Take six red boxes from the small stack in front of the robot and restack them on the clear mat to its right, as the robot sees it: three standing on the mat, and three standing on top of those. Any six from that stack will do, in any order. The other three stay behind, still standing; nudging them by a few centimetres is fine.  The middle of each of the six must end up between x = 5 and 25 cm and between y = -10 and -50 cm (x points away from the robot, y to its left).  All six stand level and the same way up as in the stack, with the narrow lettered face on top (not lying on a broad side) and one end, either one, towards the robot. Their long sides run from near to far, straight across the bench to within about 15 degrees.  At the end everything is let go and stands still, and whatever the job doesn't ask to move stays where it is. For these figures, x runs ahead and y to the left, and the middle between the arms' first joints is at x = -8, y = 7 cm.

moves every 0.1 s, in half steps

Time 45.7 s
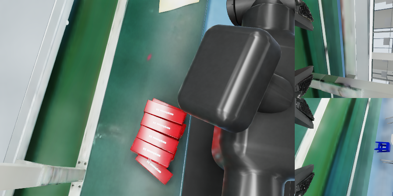C575 R480714408421559485481499598083e598690375 L443679219413527542543498590082e565701203

R505496471501502494500
R510494443499504486500
R511490425501502486500
R509486425501502486500
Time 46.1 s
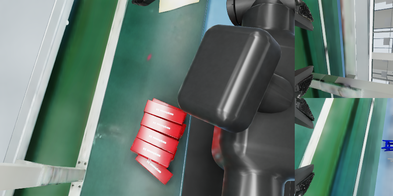C575 R483713398427567488485501599083e597691375 L443679219413527542543498590082e565701203

R508486423501502486500
R507484426502502487500
R508488423501500492500
R502488453501500492500
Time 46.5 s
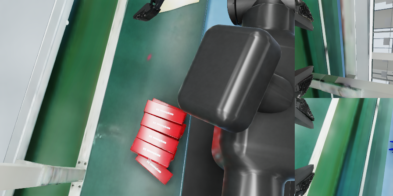C575 R484712383432572488485502599083e593691378 L443679219413527542543498590082e565701203

R507492462501506486500e490424599
R513484457505512481500e484396623
R520476429502512477500e486366635
R529468411501514473495e483340639
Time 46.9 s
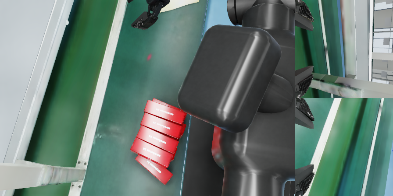C575 R483712376434574490485500599082e592682389 L443679219413527542543498590082e565701203

R539468401500516467495e466330638
R548476396499520462495e446330628
R555490399498522456500e424336609
R556502406500520455500e407344590
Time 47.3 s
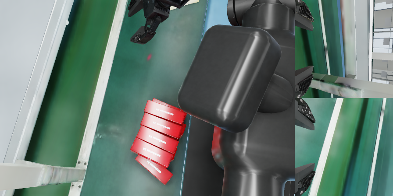C575 R486706359445583493493503600077e584658406 L443679219413527542543498590082e565701203

R548508416503512463500e398350565
R527504426504504477500
R518496432501504484500
R518496434503504483500
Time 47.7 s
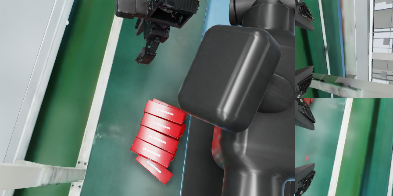C575 R491706344460592497500503600077e561624413 L443679219413527542543498590082e565701203

R518496434503502483500
R516494430501502486500e385412450
R513492428501502486500
R511490427501502486500
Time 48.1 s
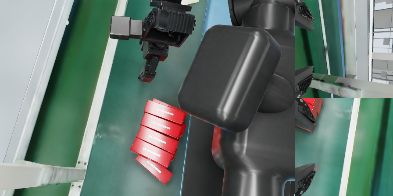C575 R495704330472596499503502600077e538604403 L443679219413527542543498590082e565701203

R509490427499502486500
R507490428500502488495e418500450
R507488428500504488495e421518455
R509490427499504486500
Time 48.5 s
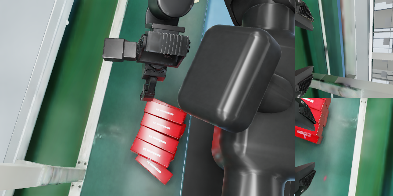C575 R498703316482598501507500600074e521603393 L443679219413527542543498590082e565701203

R505490436500502488500
R505494448496502491500e450584493
R506496456495502495500
R506498464497502496500
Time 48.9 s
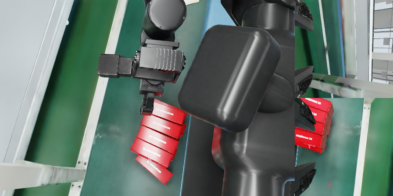C575 R499701307487599501508500600073e511614389 L443679219413527542543498590082e565701203

R503496473e475532484
R502498479
R503498481500500498500
R503498485
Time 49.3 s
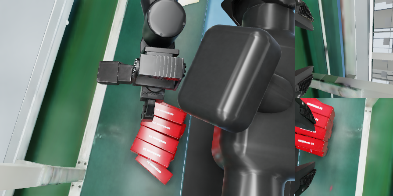C575 R499701303488599501508500600073e507618386 L443679219413527542543498590082e565701203

R501498486
R502500489e491522494
R502500489e491524496
R504500487
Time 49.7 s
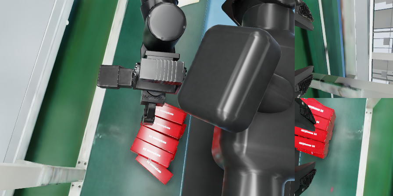C575 R500701301489599501508500600073e505621385 L443679219413527542543498590082e565701203

R501500492
hold
hold
hold
R489520508500512498494
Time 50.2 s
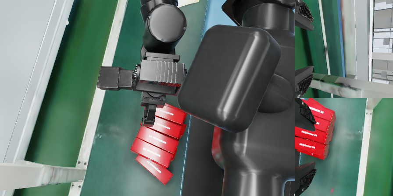C575 R500701300489599501508500600073e505621384 L443679219413527542543498590082e565701203

R479542518500522498494
R480554524500526498490
R482556524502526498492
R489558516502522498491
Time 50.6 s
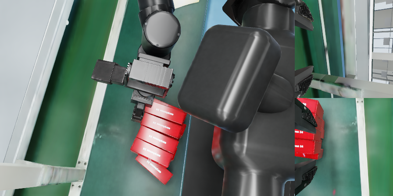C575 R494711304489599503527500596063e505627385 L443679219413527542543498590082e565701203

R496562509500520498494e493544495
R509560504500510498500e493544493
R516558499
R525534493
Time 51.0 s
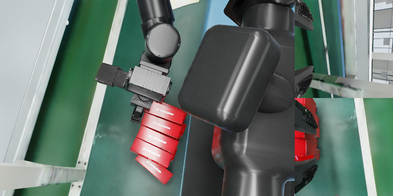C575 R495722304489599503533501594058e503634383 L443679219413527542543498590082e565701203

R535514492
R541502489
R543502488
R529502493
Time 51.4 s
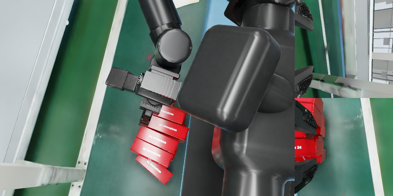C575 R501722302489599503534501594058e501636380 L443679219413527542543498590082e565701203

R514502497502500498461
R506502501502500500461e497492494
R504502501500500500469
R502500502500500500481
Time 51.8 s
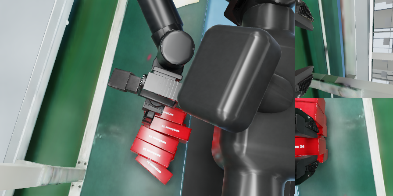C575 R503722301490599503534500594040e500635378 L443679219413527542543498590082e565701203

R502500502500500498481
R502500502500500500481
R500492500
R500482500
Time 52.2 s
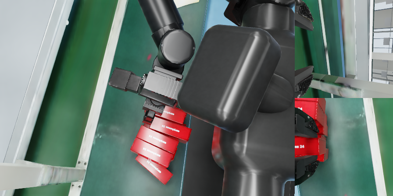C575 R503722302490599504534500594040e500635379 L443679219413527542543498590082e565701203

R498468498
R496458499
R495472497
R495488497
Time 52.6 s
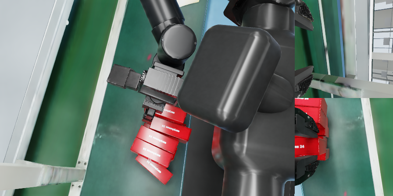C575 R503717302490599504534500594040e501633380 L443679219413527542543498590082e565701203

hold
hold
R498482521
R497466541
R492480554
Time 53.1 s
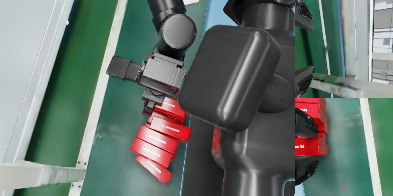C575 R503713307490599504534500594040e506630387 L443679219413527542543498590082e565701203

R493500560
R496514566500498500490
R496518566
R496520566500496500490
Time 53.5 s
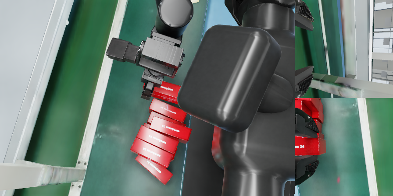C575 R502715320489599503531501595040e520629400 L443679219413527542543498590082e565701203

R494520568
R494520568502498498490
R494520566502496498490e569492534
R492518567
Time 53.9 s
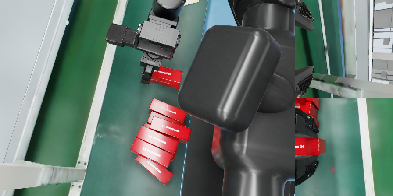C575 R501719334490599503528500596040e535629408 L443679219413527542543498590082e565701203

R492518569500498502490
R492520567
R494520566500498500490
R494518566500496500490
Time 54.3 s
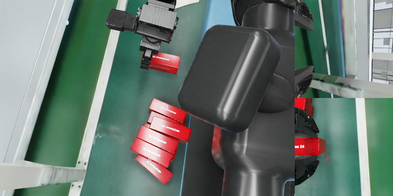C575 R500723347490599503525500597040e549631413 L443679219413527542543498590082e565701203

R492518569
R492518569500498500490
R492518569
R492520569500498500490
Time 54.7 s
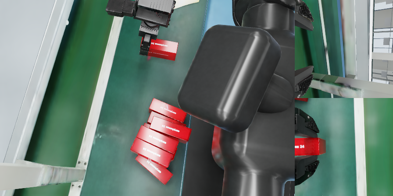C575 R499727360490599502522500598040e559633414 L443679219413527542543498590082e565701203

R494520566500496500490
R494518568
R492518569500498500490
R491516565
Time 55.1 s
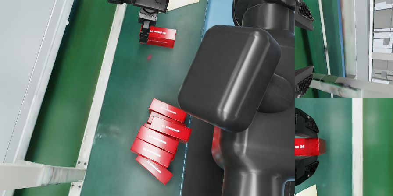C575 R498731374490599502519500598040e565635414 L443679219413527542543498590082e565701203

R494512554
R494510544
R496512531
R496514523
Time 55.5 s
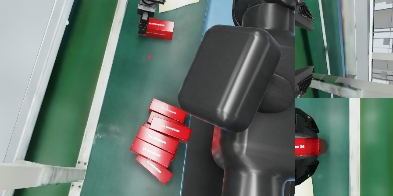C575 R497734381489599502519500598040e566635414 L443679219413527542543498590082e565701203

R499514516
R501514514
R500512510
R502510510
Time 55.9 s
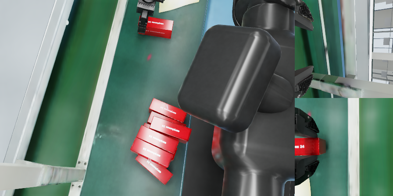C575 R496736384489599502520500598040e566635414 L443679219413527542543498590082e565701203

R501510508
R501506506
R501508504
R500510500
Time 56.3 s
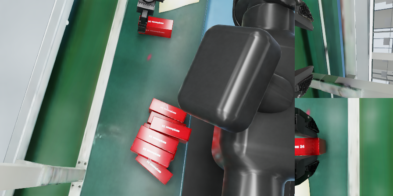C575 R497738385489599502520500598040e566635414 L443679219413527542543498590082e565701203

R502508500500500500514
R502502500500500500511
R500500498500500500508
hold
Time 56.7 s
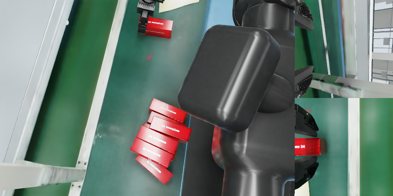C575 R497738385489599502520500598049e566635414 L443679219413527542543498590082e565701203

hold
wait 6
R500470500
R500438500
R497436484
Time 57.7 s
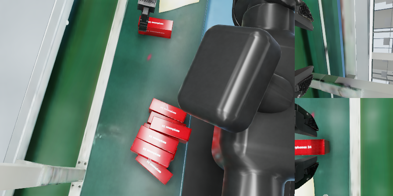C575 R498731384491600502520500598049e568635414 L443679219413527542543498590082e565701203

R504450465500500502500
R514470445497500496500
R513480439497502496500
R519486436499502494500
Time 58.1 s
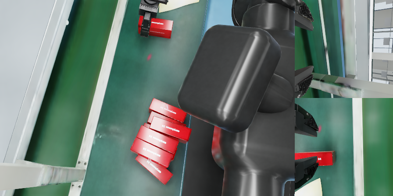C575 R500725374493600501522500598049e567635414 L443679219413527542543498590082e565701203

R525488435499502492500
R523488435497502494500
R521488435497502494500
R523488435499500492500
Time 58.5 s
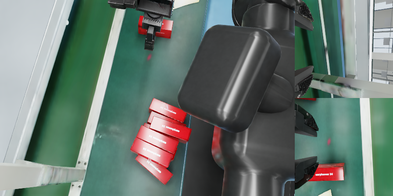C575 R505723360498600500524501597049e563633414 L443679219413527542543498590082e565701203

R523490435499500492500
R523490435499502494500
R525488436499502494500
R525488436497502492500
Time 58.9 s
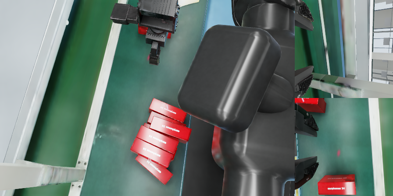C575 R510721347503600498526501597049e554631413 L443679219413527542543498590082e565701203

R521488435497502492500
R519486436499502494505
R521486435499502494505
R521486435497500494500e431472476
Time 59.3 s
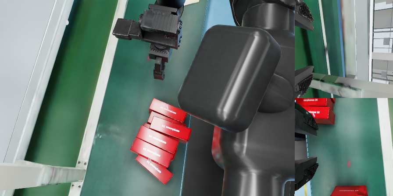C575 R514718334509600497528501596052e541627410 L443679219413527542543498590082e565701203

R521486435497500494500e430474472
R519486438499502496500
R519486436497502494500
R519486436497502494500
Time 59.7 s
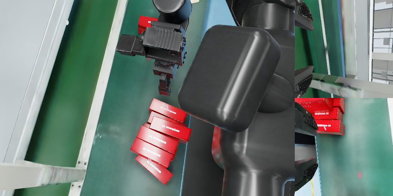C575 R519715321514599496530500595053e527626404 L443679219413527542543498590082e565701203

R516488434497502496500e446574473
R522488429495502493500
R523486427495502493500
R520486429495502495500
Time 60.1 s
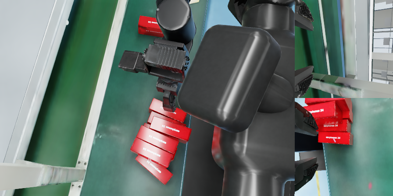C575 R523713308518598494532500595053e516639396 L443679219413527542543498590082e565701203

R522488431495502493500
R520490433497504492500e450560436
R520492431497504492500
R518492434497502494500
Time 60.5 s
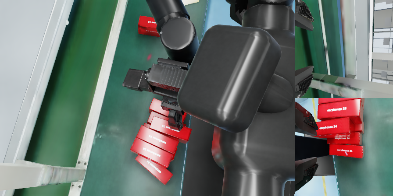C575 R528711294523597492534500594053e506650383 L443679219413527542543498590082e565701203

R514494445
R511496457e479536451
R506496466e489534459
R509498470
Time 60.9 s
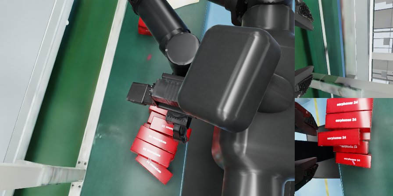C575 R531711286524597492534500594053e500655372 L443679219413527542543498590082e565701203

R504498475
R503498481
R503498485
R502498487
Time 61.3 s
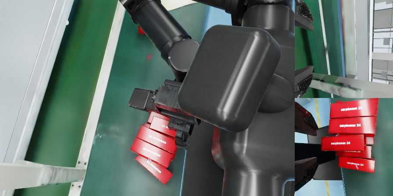C575 R532710282524597491534500594053e498656367 L443679219413527542543498590082e565701203

R500500488
R500500490
R500500490
R500500490
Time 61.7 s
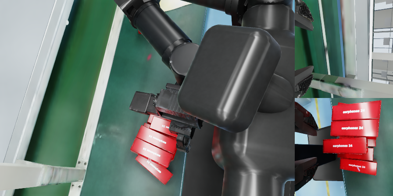C575 R532710280524597491534500594053e497656364 L443679219413527542543498590082e565701203

R499500494
hold
hold
hold
R498526500
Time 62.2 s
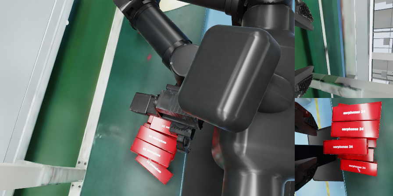C575 R532711280524597491534500594053e497657364 L443679219413527542543498590082e565701203

R498550502500498500500
R499560508
R497558507
R497536507
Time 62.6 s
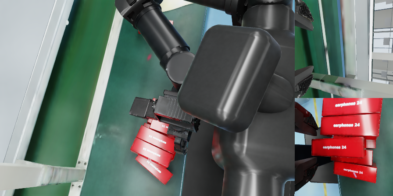C575 R532721280524597491533500594053e499659366 L443679219413527542543498590082e565701203

R486516511
R471504509
R477502506
R486500501498502500466e506506509
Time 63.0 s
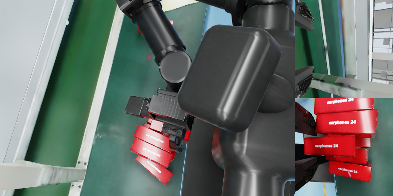C575 R529723282524597492533500594050e500659369 L443679219413527542543498590082e565701203

R496498501498500500466e505508505
R498500500500500500473
R498500500500500500481
R498500500500500500481
R500500500500500500481
R500490500
